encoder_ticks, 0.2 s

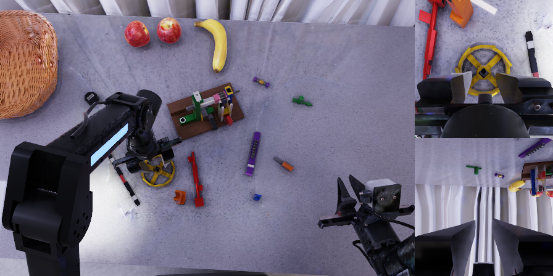R joints -27 34 12 -6 -28 -15, 258 -287 190, 91 10 -41, -10 99 1, 21. L joints -16 133 88 -57 10 -34, 344 126 23, -24 -9 -97, -33 94 -1, 41. Camera 156 -5 766, 34 -1 -94, -3 -100 0
1746,2430,2182,1984,1726,1875,21,1863,3559,3052,1395,2162,1664,41

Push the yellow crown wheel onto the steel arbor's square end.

1746,2430,2182,1984,1726,1875,20,1859,3560,3035,1413,2162,1665,41
